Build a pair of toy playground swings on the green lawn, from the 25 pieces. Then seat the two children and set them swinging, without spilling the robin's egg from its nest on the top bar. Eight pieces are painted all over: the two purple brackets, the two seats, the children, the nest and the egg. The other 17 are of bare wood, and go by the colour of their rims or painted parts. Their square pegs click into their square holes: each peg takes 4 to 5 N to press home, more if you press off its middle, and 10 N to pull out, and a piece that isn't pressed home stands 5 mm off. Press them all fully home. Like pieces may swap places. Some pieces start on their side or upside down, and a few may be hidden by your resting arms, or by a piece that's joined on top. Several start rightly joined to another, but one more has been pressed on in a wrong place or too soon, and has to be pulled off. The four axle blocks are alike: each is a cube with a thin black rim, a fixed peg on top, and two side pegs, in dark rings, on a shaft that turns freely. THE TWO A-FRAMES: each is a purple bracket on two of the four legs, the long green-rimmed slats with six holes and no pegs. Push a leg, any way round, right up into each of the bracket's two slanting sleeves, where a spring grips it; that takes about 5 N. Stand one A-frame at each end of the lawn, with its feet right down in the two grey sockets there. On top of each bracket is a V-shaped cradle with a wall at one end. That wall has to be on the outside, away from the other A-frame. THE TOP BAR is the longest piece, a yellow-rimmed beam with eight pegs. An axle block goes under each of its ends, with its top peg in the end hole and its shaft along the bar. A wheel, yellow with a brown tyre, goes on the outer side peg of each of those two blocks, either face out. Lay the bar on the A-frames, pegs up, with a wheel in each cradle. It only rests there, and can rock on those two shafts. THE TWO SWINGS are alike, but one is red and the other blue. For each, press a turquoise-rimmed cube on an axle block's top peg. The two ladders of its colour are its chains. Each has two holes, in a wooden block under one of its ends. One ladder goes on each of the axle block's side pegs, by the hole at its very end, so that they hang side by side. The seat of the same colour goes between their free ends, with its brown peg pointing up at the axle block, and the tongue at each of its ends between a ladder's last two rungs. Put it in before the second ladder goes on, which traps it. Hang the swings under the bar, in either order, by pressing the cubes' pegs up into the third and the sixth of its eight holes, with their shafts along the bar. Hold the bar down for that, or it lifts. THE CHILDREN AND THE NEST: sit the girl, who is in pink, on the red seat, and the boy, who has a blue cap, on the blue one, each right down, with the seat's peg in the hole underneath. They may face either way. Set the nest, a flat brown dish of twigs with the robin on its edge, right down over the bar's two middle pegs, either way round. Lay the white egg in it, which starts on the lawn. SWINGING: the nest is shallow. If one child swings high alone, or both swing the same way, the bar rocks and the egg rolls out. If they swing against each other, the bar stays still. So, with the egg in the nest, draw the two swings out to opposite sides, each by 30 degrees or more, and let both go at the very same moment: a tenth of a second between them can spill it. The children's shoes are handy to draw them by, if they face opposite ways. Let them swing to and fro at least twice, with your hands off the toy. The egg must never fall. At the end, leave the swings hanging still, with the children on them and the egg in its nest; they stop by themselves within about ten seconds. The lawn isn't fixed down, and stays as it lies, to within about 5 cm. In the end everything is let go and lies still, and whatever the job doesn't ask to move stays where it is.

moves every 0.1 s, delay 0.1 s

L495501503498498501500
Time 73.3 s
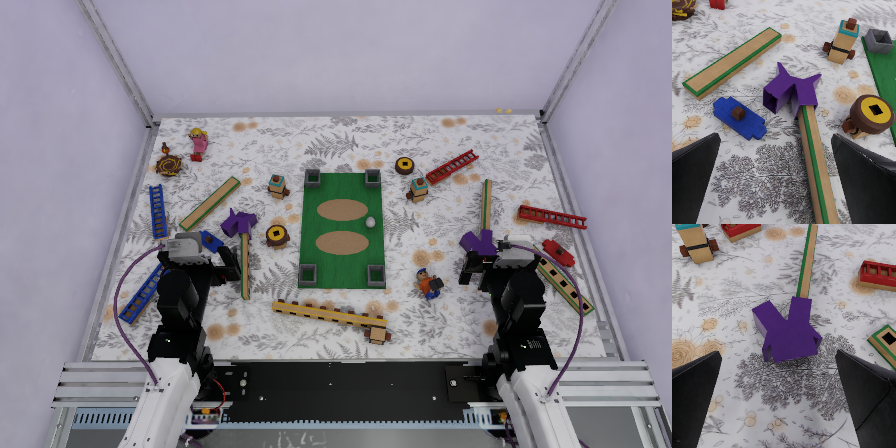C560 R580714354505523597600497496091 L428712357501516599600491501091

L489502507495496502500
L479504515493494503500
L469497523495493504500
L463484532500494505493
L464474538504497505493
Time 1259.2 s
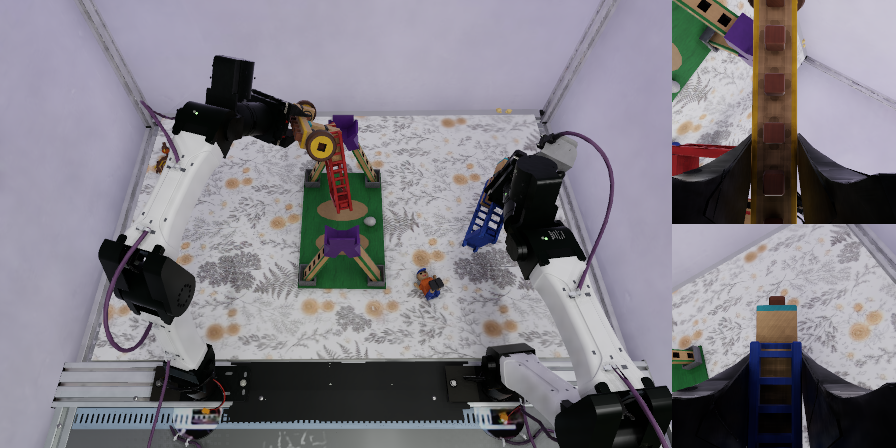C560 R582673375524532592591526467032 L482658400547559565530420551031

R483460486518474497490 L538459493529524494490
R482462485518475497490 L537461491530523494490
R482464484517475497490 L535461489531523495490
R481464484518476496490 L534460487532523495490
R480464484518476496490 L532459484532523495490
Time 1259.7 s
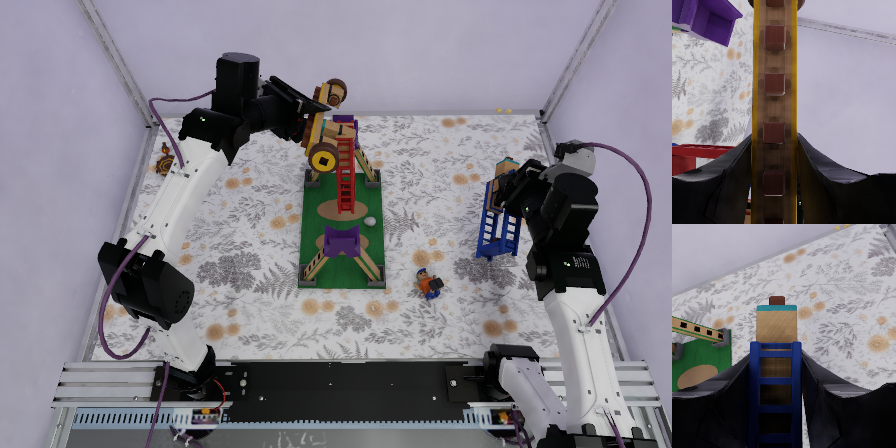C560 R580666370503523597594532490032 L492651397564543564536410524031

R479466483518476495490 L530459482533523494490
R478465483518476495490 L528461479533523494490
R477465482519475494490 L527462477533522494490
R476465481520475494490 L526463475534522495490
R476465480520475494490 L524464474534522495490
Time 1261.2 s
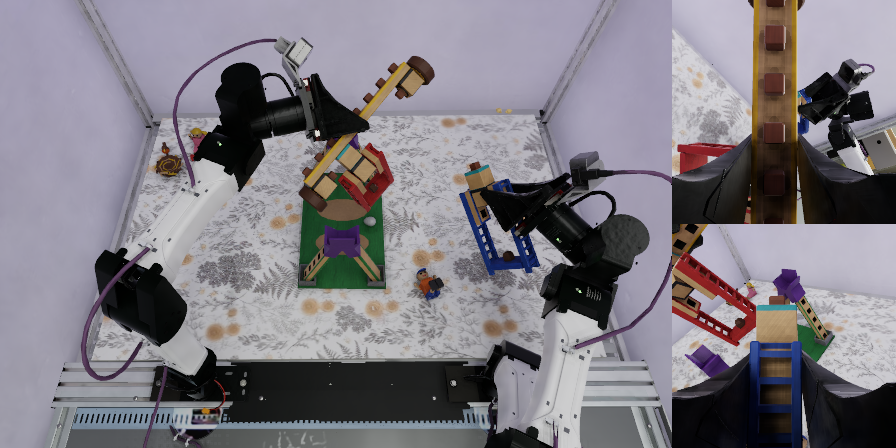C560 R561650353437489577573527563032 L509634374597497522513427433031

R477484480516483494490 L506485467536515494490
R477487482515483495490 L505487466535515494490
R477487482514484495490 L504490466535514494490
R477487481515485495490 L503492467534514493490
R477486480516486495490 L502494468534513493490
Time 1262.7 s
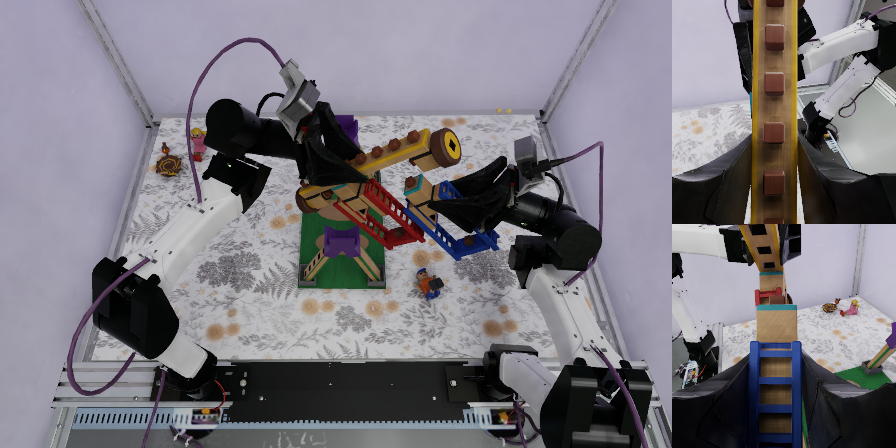C560 R534642345406477524523508597032 L509632349596490473472495404031

R492477499510504501490 L504500501504498496490
R494479501509504502490 L505501501503498496490
R495480502509505502490 L505501501503498496490
R496480500509505502490 L505501502502498496490
R496478499510505502490 L505501502502498497490
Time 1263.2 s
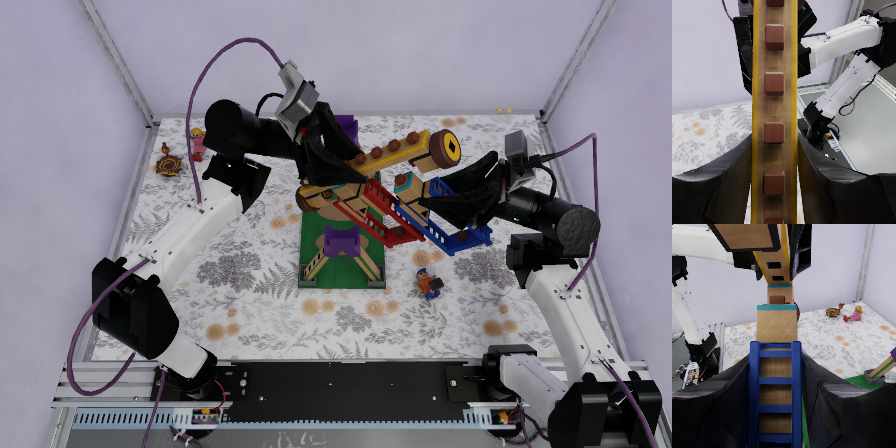C560 R530640346406478524523508597032 L509632348595489472472498404031

R496477498510505502490 L505502502501498497490
R498479497511504502490 L505502502501497497490
R500481497511504501490 L505502503501497497490
R502483496511504501490 L505502503501497497490
R502483495511504501490 L505502502500497497490
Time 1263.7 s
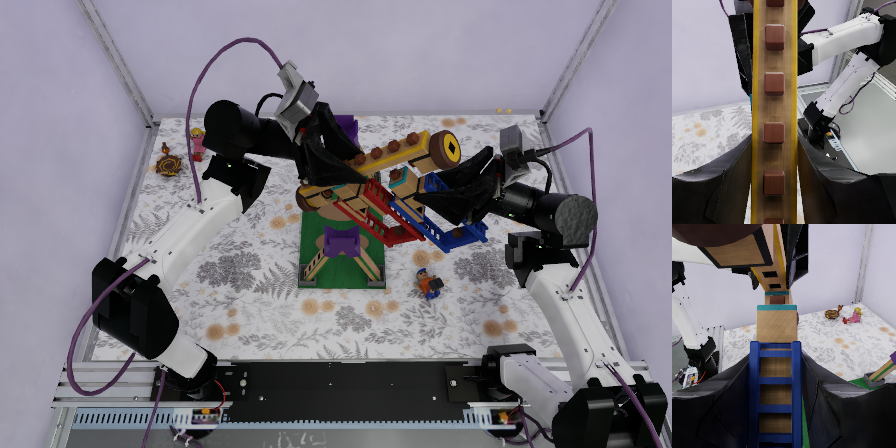C560 R529639346406478525523508597032 L508632348595490472471498404031

R502482495511504502490 L505502503500497497490
R502482494511503502490 L505502503500497497490
R502482493511503502490 L505502503500497497490
R502482493511503501490 L505502503500497497490
R502482493511503501490 L505502503500497497490
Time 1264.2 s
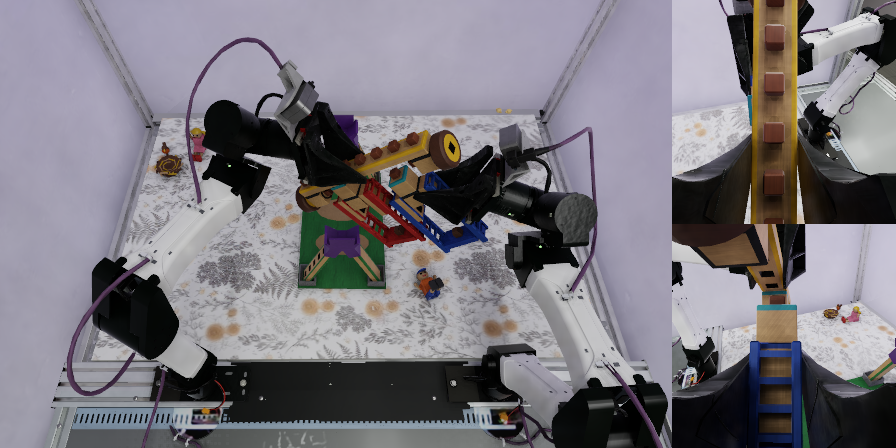C560 R529639347406478525524509597032 L508632348595490472471498404031

R502482493511503501490 L505501503501497497490
R502481493512503501490 L504498503501497497490
R502481493512503501490 L503496504502497497490
R501483493511502501490 L502496504502497497490
R501487495509502501490 L501496504501497497490
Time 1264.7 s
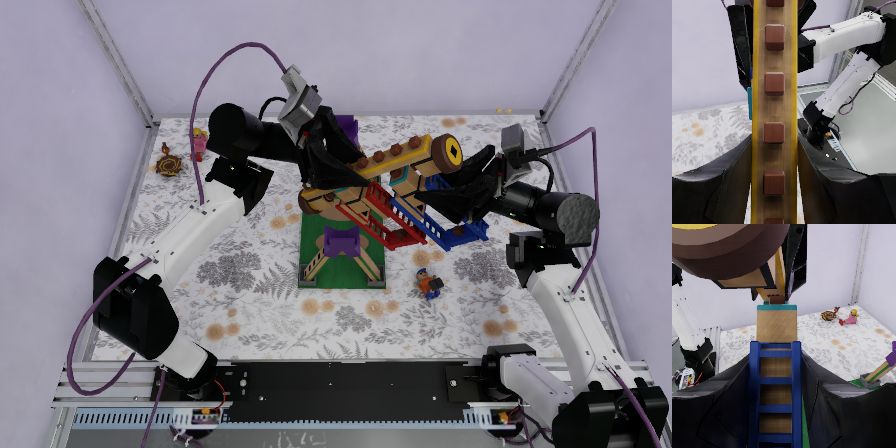C560 R529637346406477525525506597032 L509633348595489472471498404031

R501489496508502501490 L501496503501497497490
R501489496508502501490 L501496503501498498490
R501489496508502501490 L501496503500498498490
R501489496508502501490 L501496503501498498490
R501489496508502502490 L501496503500498498490
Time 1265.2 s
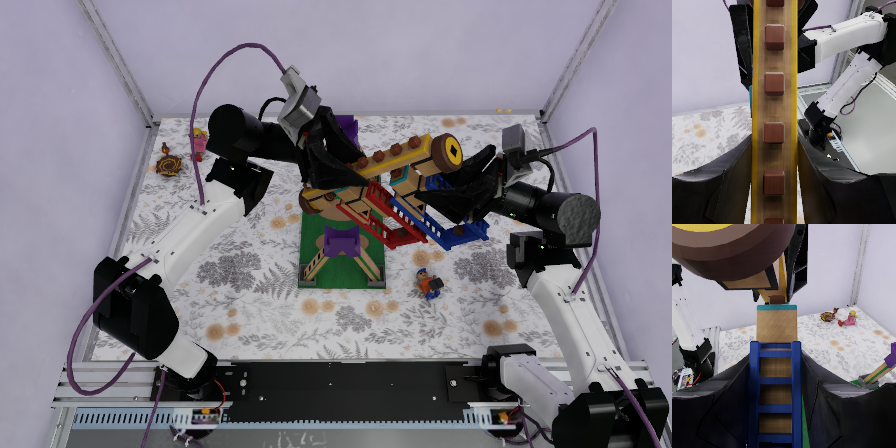C560 R529637346406477526525505597032 L509633348595489472472499404031

R501489496507502501490 L501496503500498498490
R501491496506501501490 L501496503
R500493496505501501490 L501497503
R500494497504500501490 L501497503
R500495497503500501490 L501497503
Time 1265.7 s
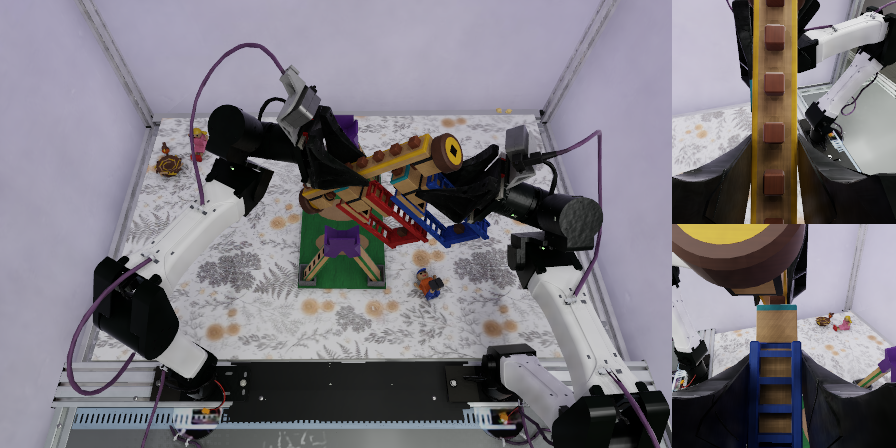C560 R529635346407475526526502597032 L509633348595489472472500404031

R500495498503500500490 L501497503
R500496498 L501497503
R500496498 L501497503
R500497498 L501498503
R500497498 L501499502
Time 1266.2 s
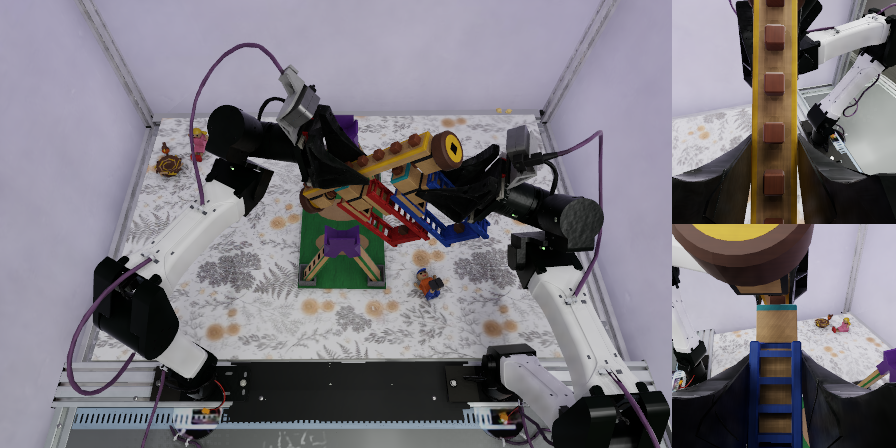C560 R529635346407475526526501597032 L510633349595488473473500404031

R500497498
R500497498
R500497498
R500497498
R500497498
R500498498
R500498499
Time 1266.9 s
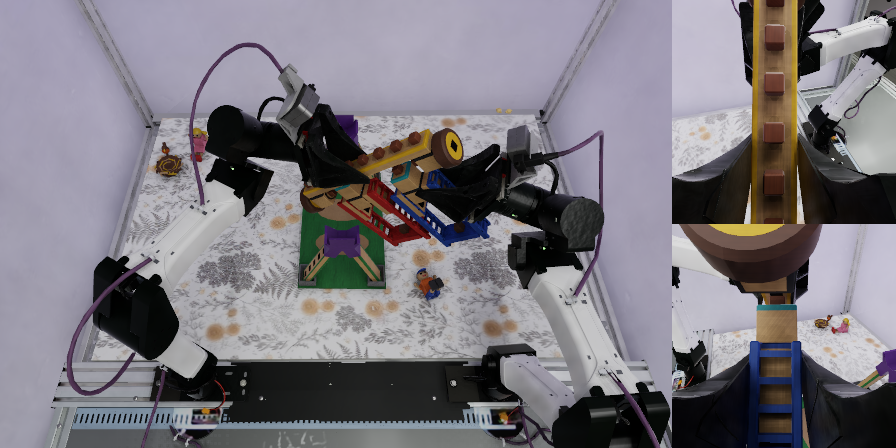C560 R529634345407475525526500597032 L510632349596487474473500404031

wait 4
R500500499500501500490
R499499499499502500490
R499499499497503499490
R499499500495504499490
R499500502493505498490
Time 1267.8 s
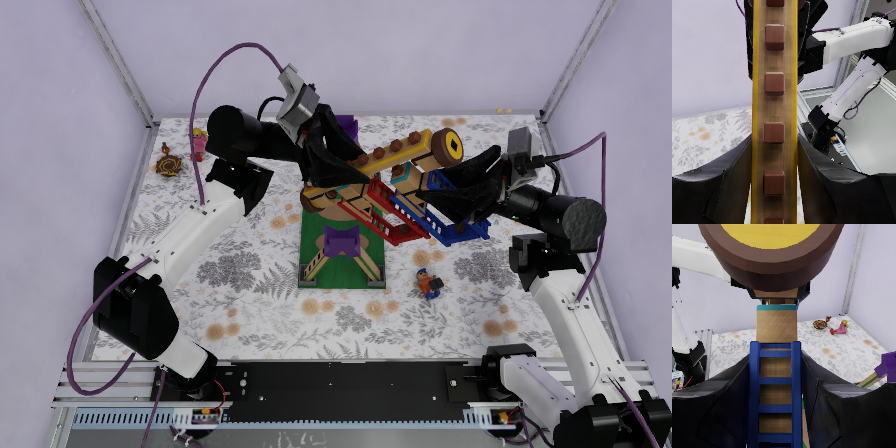C560 R529633344407475526527499596032 L510632349596487474473499404031

R499503504491506498490
R499505505490507497490
R499506505489507497490
R499507505490507497490
R499508505490506497490
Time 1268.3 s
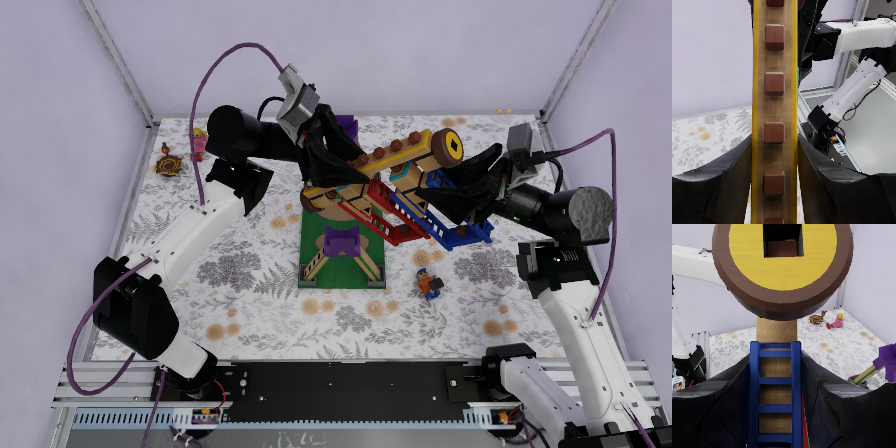C560 R528631343408479534534504594032 L510632349596487474473499404031

R498508506492504498490
R497506506494502498490
R498505505496501499490
R498504503
R499503502
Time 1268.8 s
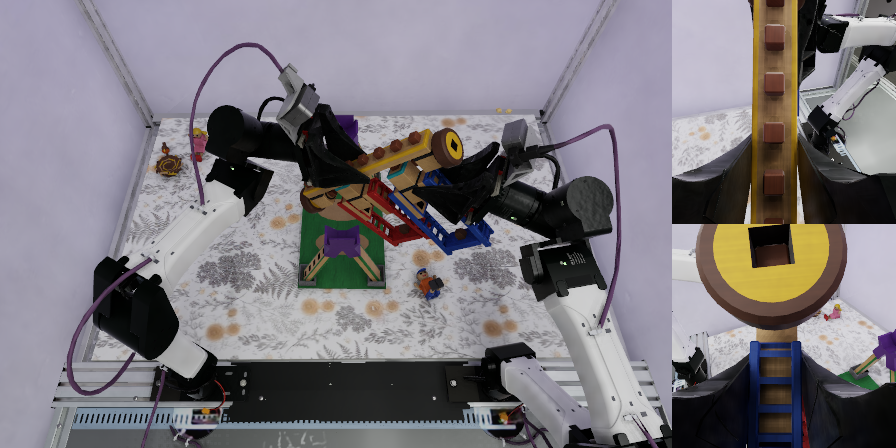C560 R528631344410482538537509592032 L510632349596487474473499404031

R499503501
R499503501
R499502500
R499502500
R499502500
R499502500
R499502500
R499502500
R499502500
hold
hold
R499501498
R499501498
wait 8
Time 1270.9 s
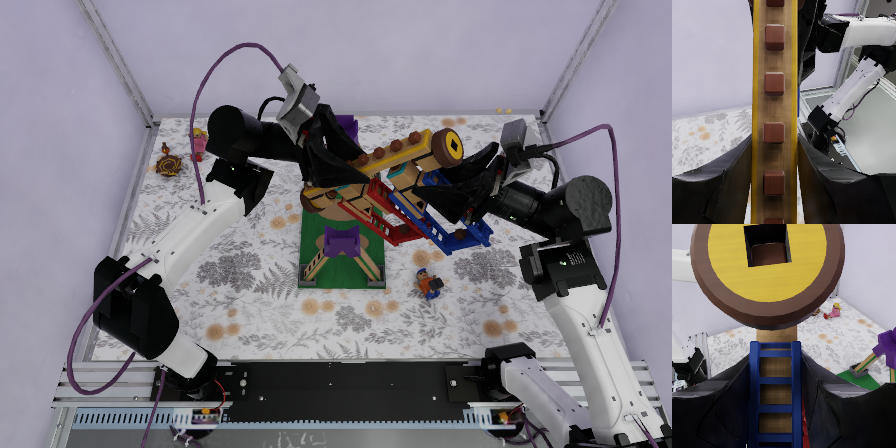C560 R528631344409482539538509592032 L510632349596487474473499404031

hold
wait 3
R499501502
R497502503499500499490
R496501503
R496499503
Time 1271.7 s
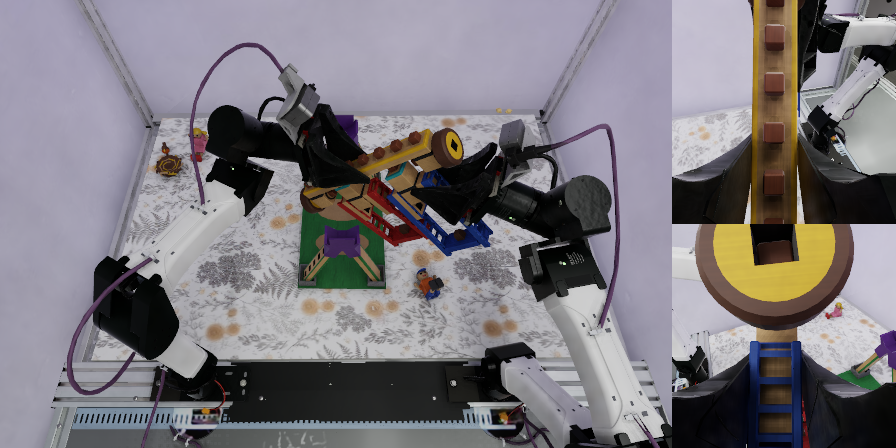C560 R527632344409483537536509593032 L510632349596487474473499404031

R497496503
R499494503
R499493505500503501490
R499493506500504501490
R500492504501503501490
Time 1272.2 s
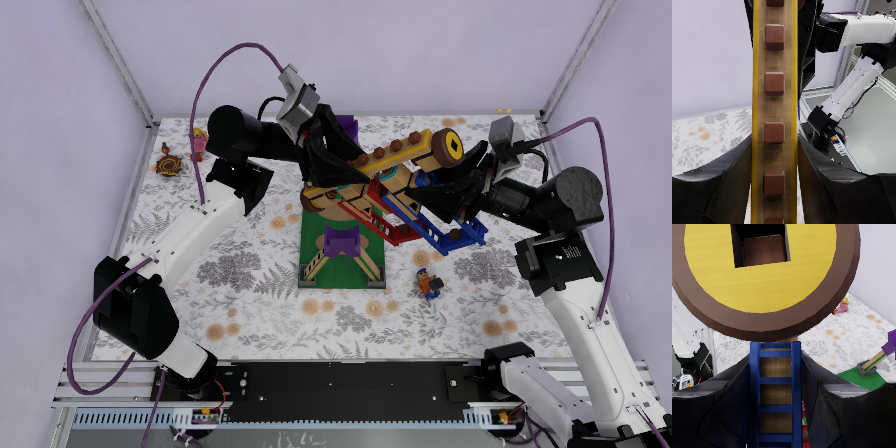C560 R525633345408485536535511593032 L510632349596487474473500404031

R500493504501503501490
R501494504501503501490
R501493504502503501490
R501493503502503501490
R501494504502503502490
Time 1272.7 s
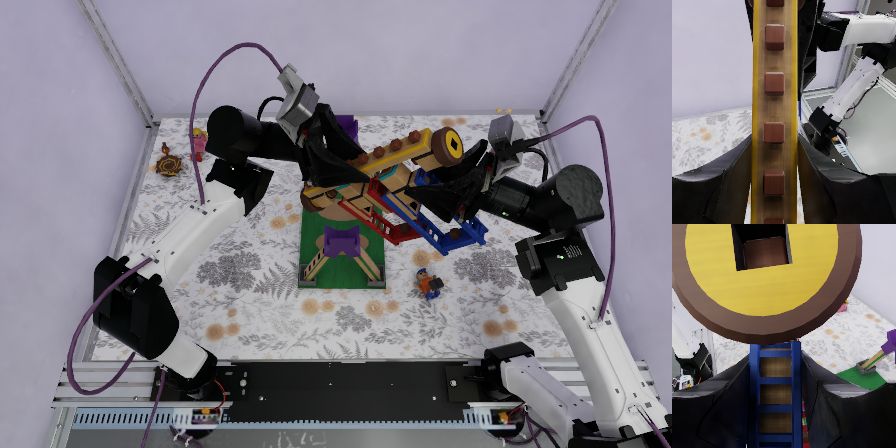C560 R525632345408486536535511593032 L510632349596487474474500404031

R501494503501503502490
R501494504501503502490
R501494504501503502490
R500494504501503502490
R501494504501503502490
R501494504501503502490
R501496503
R502497502501502502490
R505498503
R508499504501503502490
R509498505501502501490
R508498505
R507498505
R505498505
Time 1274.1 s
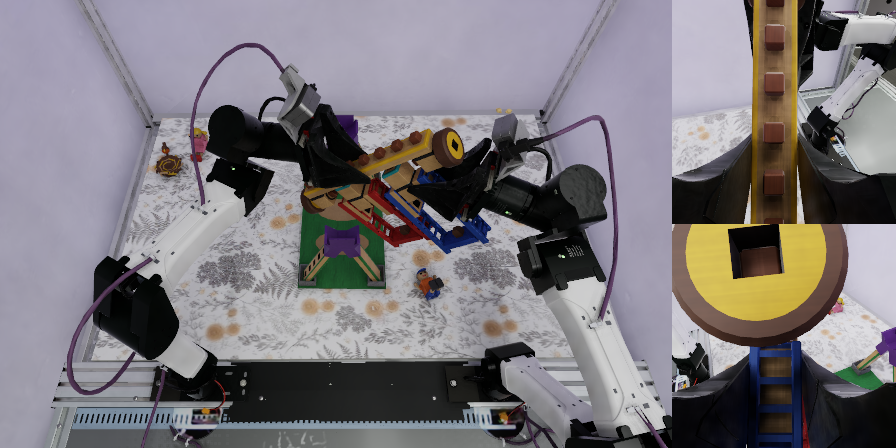C560 R526632346408485537536509593032 L510633349596487474473499404031

R502497503
R499495502
R499494501
R499493502
R499492502
